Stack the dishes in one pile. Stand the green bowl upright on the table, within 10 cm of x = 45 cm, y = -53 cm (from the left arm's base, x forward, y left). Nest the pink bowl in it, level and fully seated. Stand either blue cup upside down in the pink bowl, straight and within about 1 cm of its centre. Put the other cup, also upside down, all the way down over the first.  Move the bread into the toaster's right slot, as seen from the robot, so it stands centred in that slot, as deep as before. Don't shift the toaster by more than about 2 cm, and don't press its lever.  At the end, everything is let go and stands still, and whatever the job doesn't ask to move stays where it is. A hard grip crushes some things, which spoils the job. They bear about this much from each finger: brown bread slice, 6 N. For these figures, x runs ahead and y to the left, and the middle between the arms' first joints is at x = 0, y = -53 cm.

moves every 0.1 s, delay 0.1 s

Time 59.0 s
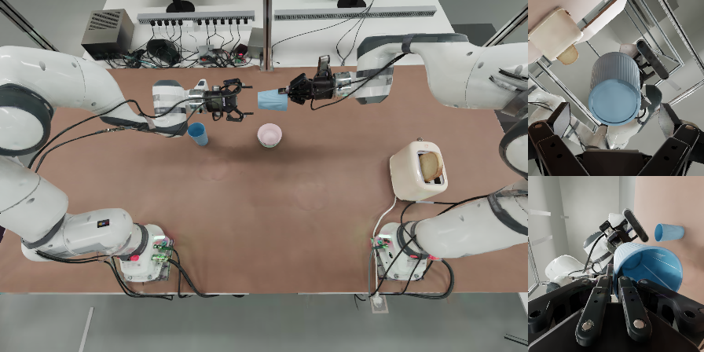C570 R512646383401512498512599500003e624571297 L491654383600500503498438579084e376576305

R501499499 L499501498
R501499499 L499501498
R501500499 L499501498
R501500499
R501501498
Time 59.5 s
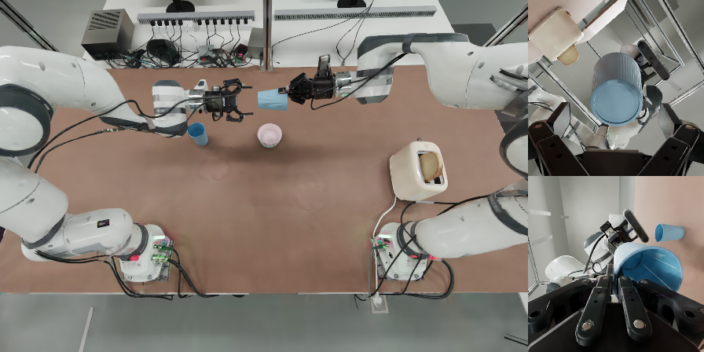C570 R512645383401512498512599500003e624570296 L491654382600500503498438579084e376575305

R501501498
R501501498
R501501498
R501501498 L505500501499500498500
R501501498 L511500503500500496500
L517501503500500497500
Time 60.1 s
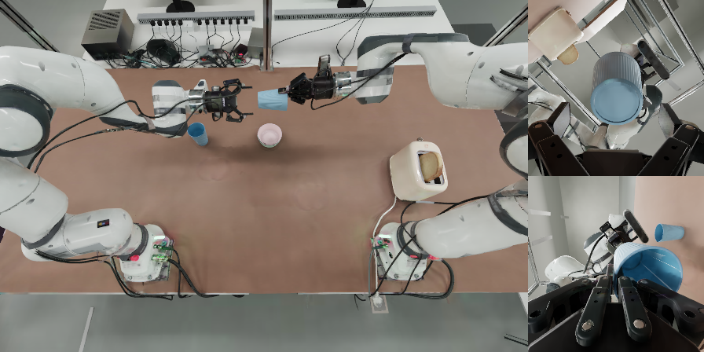C570 R512645383401513498513599500003e624570296 L491654382600500503498438579084e376575304

L521502504
L518504506
L518505509
L517506511
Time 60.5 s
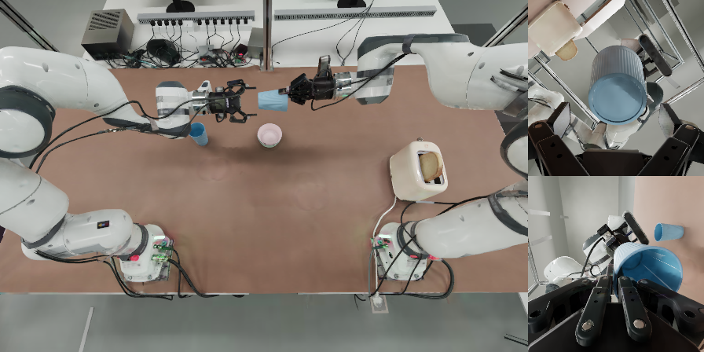C570 R512646382401513498513599500003e624570296 L495652380600498502497439579084e378575304

L517507512
L515507512
L515508512
L515508512
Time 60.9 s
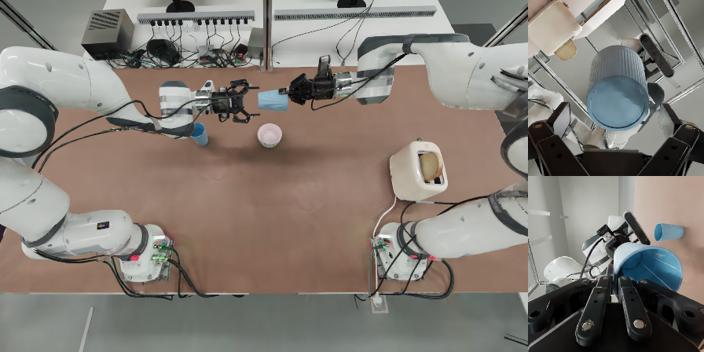C570 R512646382401513498513599500003e624570296 L498652380600498502498439579084e378576305

L516508512
L515507512
L513507512
L510507512
